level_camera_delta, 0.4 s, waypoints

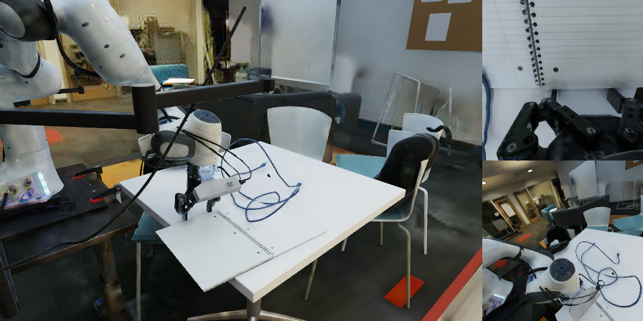R -141 530 876, -14 97 19, -82 0 -57, 79. Camera 534, 0 37 93, 100 1 0

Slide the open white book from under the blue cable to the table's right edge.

R516515460500494500499
